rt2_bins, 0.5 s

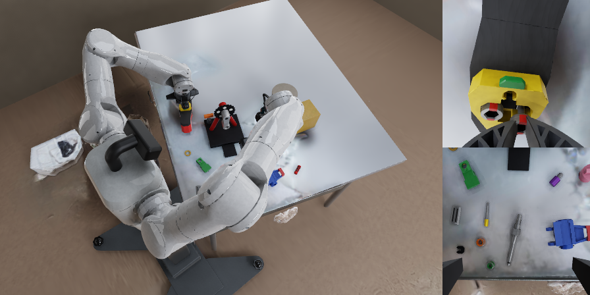R 391 -122 334, -5 21 -98, 94 -32 -12, 89. L 375 396 93, 8 31 -95, -93 35 4, 17. Camera -6 -449 1199, 30 41 -86, 81 -59 0

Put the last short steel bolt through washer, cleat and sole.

0 128 128 128 128 128 128 2 128 127 125 128 128 127 255
